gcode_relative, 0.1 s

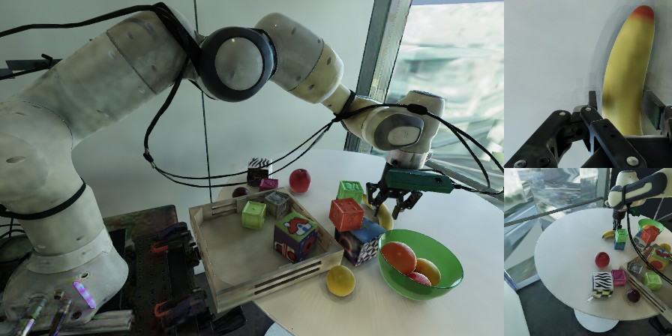R 766 -67 25, 0 0 -100, -85 53 0, 50. Camera 188 -454 480, 33 82 -48, 93 -36 2

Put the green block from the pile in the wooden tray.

G91 G1 X-0.3 Y0.5 Z6.8 A0.0 B0.0 C0.0 S56.6
